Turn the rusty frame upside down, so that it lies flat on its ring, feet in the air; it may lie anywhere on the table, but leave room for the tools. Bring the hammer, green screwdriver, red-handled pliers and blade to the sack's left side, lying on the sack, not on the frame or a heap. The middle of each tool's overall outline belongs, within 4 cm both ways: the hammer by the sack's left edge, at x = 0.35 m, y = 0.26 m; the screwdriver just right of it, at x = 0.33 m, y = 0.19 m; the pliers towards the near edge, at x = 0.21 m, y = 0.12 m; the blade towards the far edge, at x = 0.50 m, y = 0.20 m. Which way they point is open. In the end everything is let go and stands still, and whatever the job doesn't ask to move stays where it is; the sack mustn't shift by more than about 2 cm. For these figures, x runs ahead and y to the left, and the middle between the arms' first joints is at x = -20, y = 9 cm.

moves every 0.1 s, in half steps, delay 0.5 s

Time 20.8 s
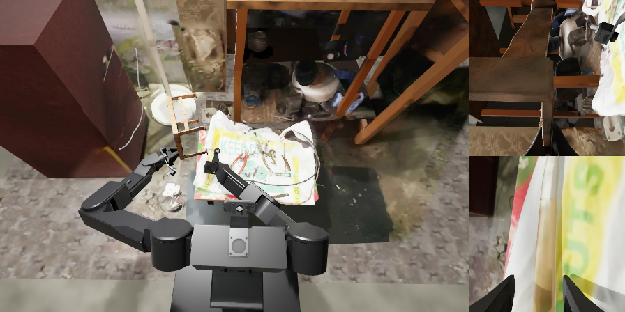C560 R461810411452576544587548512039e543762341 L436757409583501556499600499003e373717322

R557424492510476497500
R584456498515474493500
R582484498513474491500
R559500488507476492500e576486505
R557500486507476492500
R563496488509474493500
R565498493507478492500
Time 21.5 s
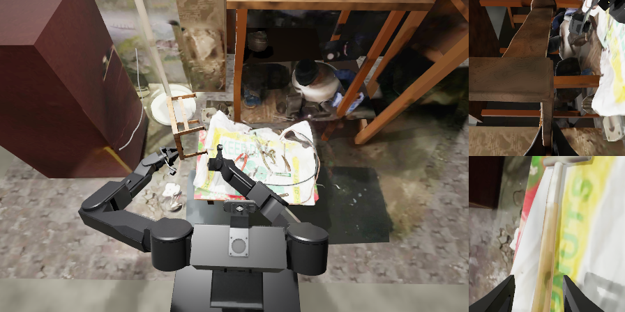C560 R472797410449576541586545523039e554761342 L436757409583501556499600499004e373717322

R569504491505478492500
R565502489507474492500
R563504490507478492500
R569506493505478492500
R567504489505474492500
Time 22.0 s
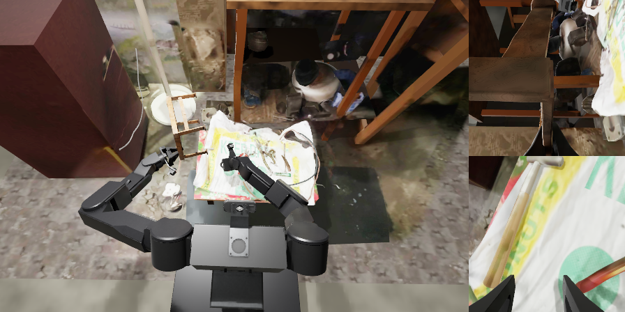C560 R489798409447577536582537543039e573758343 L436757409583501556499600499003e373717322

R565506493505480490500e549480489
R571508495505482490500e547480487
R571506493507478492500
R572506497505482492500
R584508504505484488500
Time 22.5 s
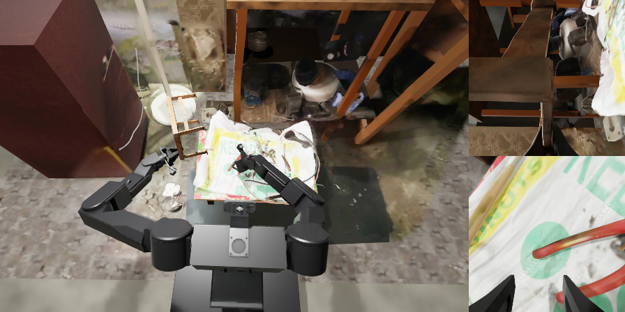C560 R503797406443577528571529563039e589752341 L436757409583501556499600499003e373717322

R577510495505478490500
R567512493503480492500
R576514497503482490500
R580510498505478488500
R576510499505482488500
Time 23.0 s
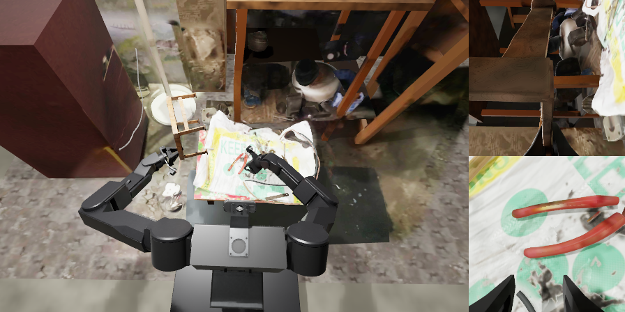C560 R519797405443580522559521578039e600745339 L436757409583501556499600499003e373717322

R578510500505484490500e525478492
R579512494505478490500e523480494
R572510497505484492500
R580504506505486490500
R576500501505482492500
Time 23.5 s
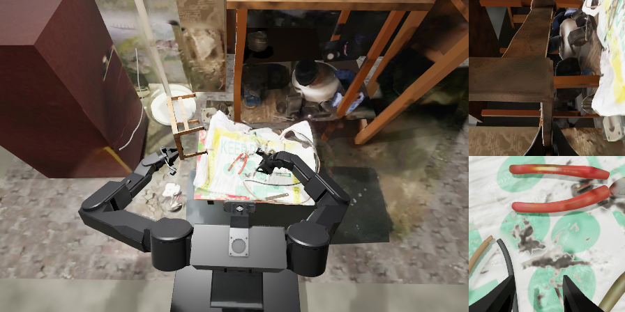C560 R535797403444582515542513590039e608738339 L436757409583501556499600499003e373717322

R570504503505484492500
R548508497500492494500
R538508495500494494500
R533508492500490496500
R536504497500492496500
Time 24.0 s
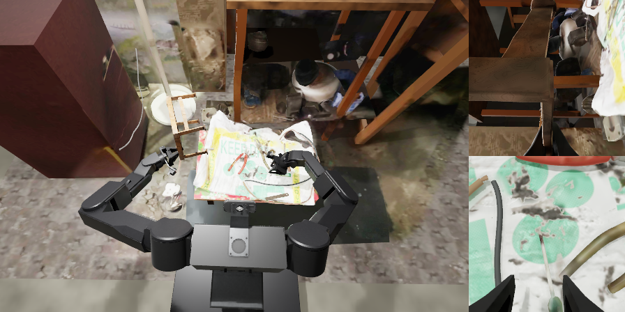C560 R551797402447584508523505597039e612732338 L436757409583501556499600499003e373717322

R536504501500494494500
R530504498500496496500
R524506496500496496500
R525506494500496496500
R524504496500496496500
